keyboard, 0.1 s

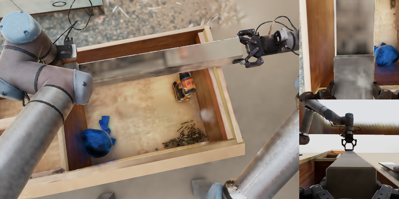R 308 789 361, -99 4 -16, -16 0 99, 78. L -312 763 263, -7 100 -2, 16 0 -99, 68. Camera 1229, 0 98 22, 100 0 0

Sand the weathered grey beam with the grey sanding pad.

R> x29 L> d16 r1 w2 l1 x20
